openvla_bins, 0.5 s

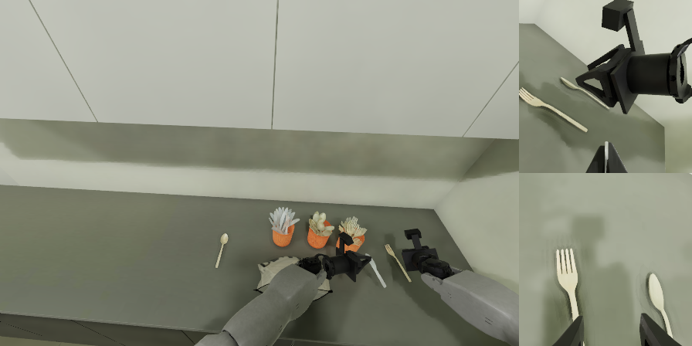R 582 303 810, 32 4 95, 92 -25 -30, 36. L 371 295 726, 97 -8 21, 22 14 -96, 1. Base. Camera 884, 0 -74 -67

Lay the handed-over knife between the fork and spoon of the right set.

73 163 71 159 70 90 102 128 128 128 128 128 128 0 128 128 128
